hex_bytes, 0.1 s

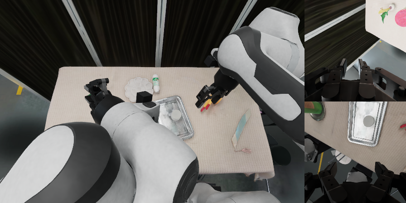R 205 560 229, -27 92 -29, 86 36 35, 75. L -160 391 184, -64 47 62, -11 73 -67, 24. Camera 893, 1 92 39, 100 -1 0

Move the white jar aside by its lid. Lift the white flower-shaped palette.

8977EF8E187882699F1DA8947DB89F7CA8549A3B6B
